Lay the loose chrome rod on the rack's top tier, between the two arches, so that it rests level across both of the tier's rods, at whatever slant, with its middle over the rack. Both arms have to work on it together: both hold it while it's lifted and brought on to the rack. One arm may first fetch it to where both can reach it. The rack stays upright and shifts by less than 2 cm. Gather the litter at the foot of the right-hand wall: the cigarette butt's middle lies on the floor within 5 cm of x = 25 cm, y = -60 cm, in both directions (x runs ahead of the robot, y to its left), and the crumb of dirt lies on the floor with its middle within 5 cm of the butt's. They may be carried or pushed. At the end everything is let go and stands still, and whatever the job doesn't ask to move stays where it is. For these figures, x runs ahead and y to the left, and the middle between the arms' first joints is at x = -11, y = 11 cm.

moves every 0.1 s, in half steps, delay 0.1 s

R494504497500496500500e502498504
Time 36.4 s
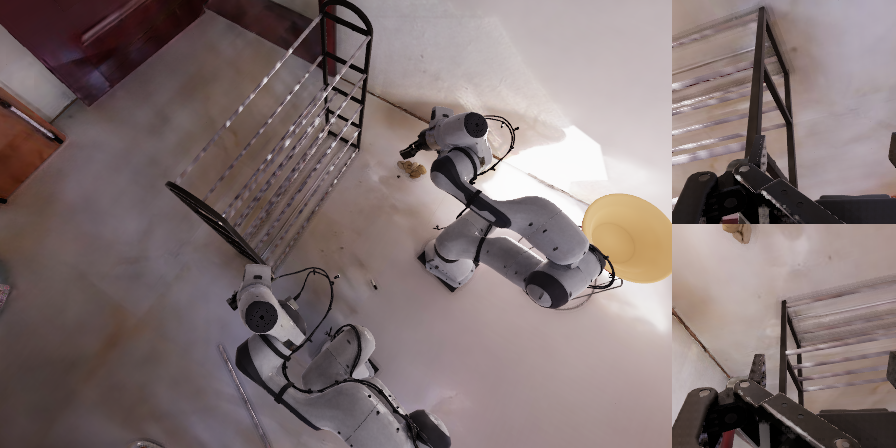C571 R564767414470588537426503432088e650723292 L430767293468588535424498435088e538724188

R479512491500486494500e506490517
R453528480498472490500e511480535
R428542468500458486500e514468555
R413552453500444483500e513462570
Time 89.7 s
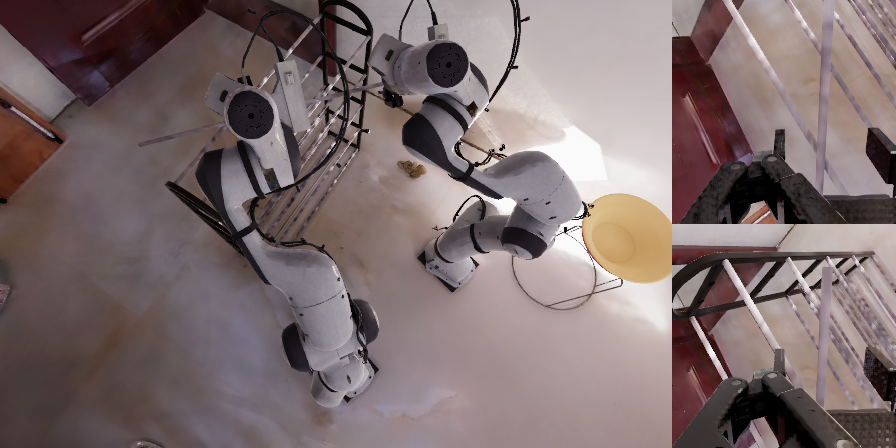C571 R527678409480576561524565427061e623700322 L449677383480576562523565427062e495699254

hold
hold
hold
hold
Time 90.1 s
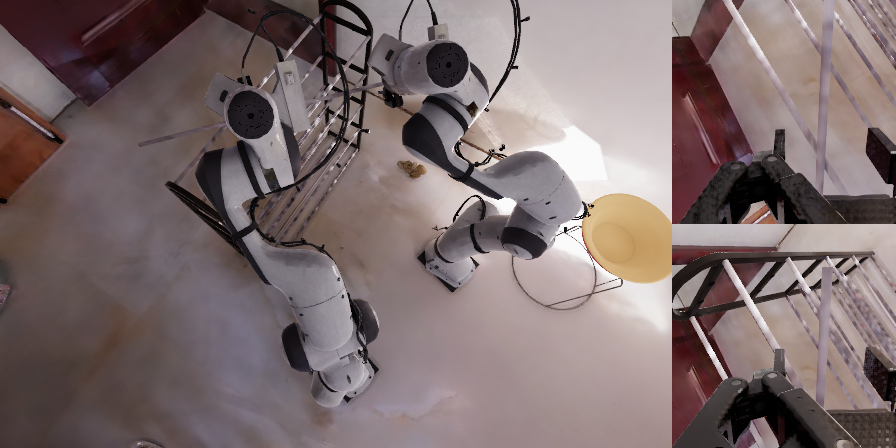C571 R527678409480576561524565427061e623700322 L449677383480576562523565427062e495699254

done
